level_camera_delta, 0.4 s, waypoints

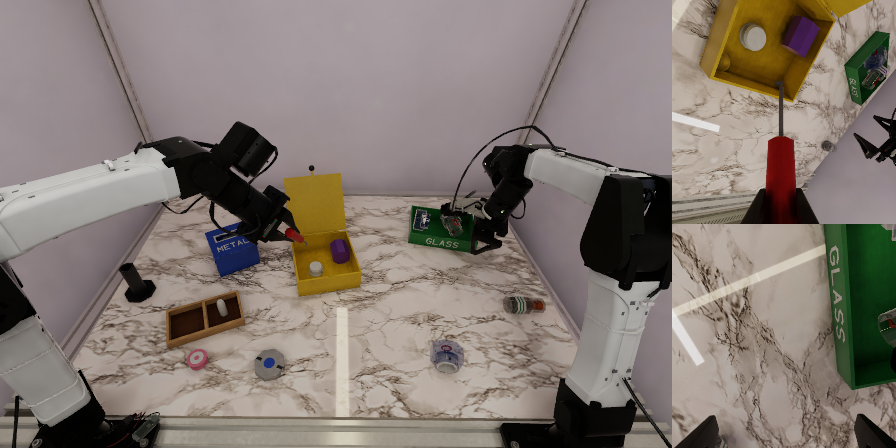R 364 531 577, -12 99 12, 37 -6 93, 84. L -78 418 461, 55 80 25, 57 -58 59, 18. Camera 643, 1 65 76, 100 -2 0

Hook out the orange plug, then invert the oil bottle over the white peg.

R557520379486464460501 L500500500500500500482
